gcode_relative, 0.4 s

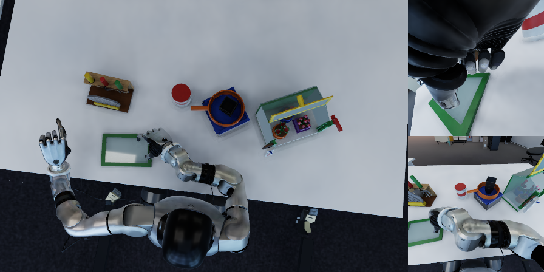R 213 193 33, -40 45 -80, -79 -61 5, 51, tips -16 -65 136, -16 -130 133, 0 -81 80, 14 -82 76, 29 -85 72. L 217 448 138, 93 27 -26, 28 -5 96, 53, tips -11 59 137, -13 126 133, -1 80 80, 14 84 74, 31 84 74. Camera 85 -33 1461, 14 3 -99, 20 -98 0

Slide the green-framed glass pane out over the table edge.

T1 G91 G1 X0.1 Y-3.2 Z-23.2 A-0.9 B0.7 C-0.6 S48.5
T2 G91 G1 X0.0 Y0.0 Z0.0 A0.0 B0.0 C0.0 S52.1
